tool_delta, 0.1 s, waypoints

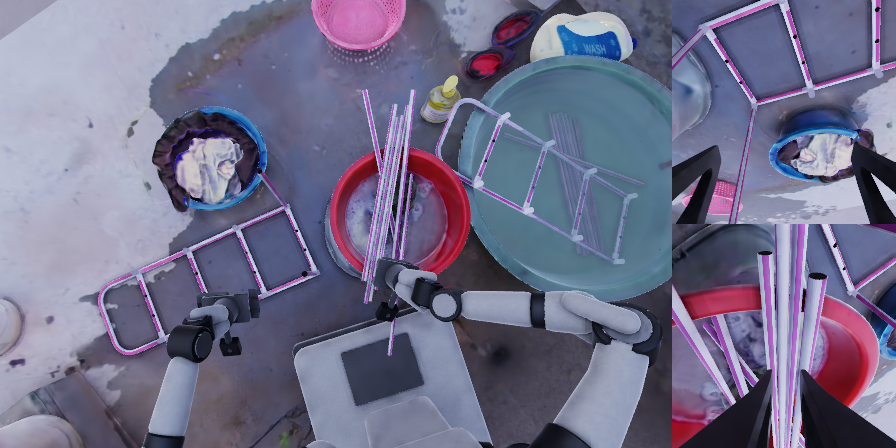R 121 1031 9, -24 93 27, -94 -29 17, 18. L -243 1011 -65, -1 96 28, -100 2 -8, 89. Camera 1384, 0 99 11, 100 0 0

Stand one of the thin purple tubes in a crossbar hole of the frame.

R495489517495497502501 L494506589502517517500
